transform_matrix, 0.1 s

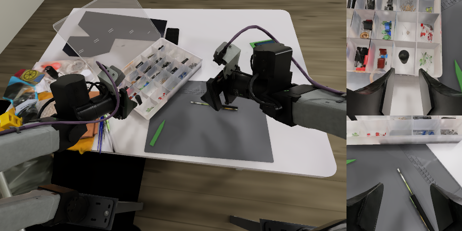R 384 -51 113, 49 74 -46, 83 -56 -1, 75. L 340 218 82, 77 -45 -45, -51 -86 0, 38. Camera 50 1 561, 45 11 -88, 12 -99 -7
right matrix: 0.266 0.830 0.491 0.384 0.375 -0.558 0.740 -0.051 0.888 -0.012 -0.460 0.113; gripper: 0.075
left matrix: 0.392 -0.508 0.767 0.340 -0.227 -0.861 -0.455 0.218 0.891 0.004 -0.453 0.082; gripper: 0.038

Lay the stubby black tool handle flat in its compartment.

right matrix: 0.265 0.830 0.491 0.384 0.375 -0.558 0.740 -0.051 0.888 -0.012 -0.460 0.113
left matrix: 0.242 -0.534 0.810 0.355 -0.223 -0.843 -0.489 0.216 0.944 -0.062 -0.323 0.112; gripper: 0.039
